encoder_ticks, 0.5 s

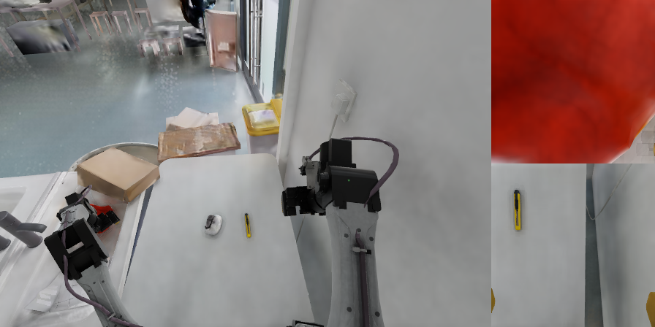R joints -13 76 97 -84 -6 -10, 270 -238 321, 47 0 -88, -1 -100 -1, 94. L joints 37 160 132 -47 3 -8, 465 531 -71, 24 11 -97, 68 -73 9, 93. Camera -57 -57 815, 70 -4 -71, -7 -100 -1
1906,2914,3156,1090,1984,1933,94,2465,3866,3546,1511,2086,1961,93

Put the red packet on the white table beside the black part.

1906,2914,3156,1090,1984,1933,94,2462,3720,3246,1811,2024,1964,94
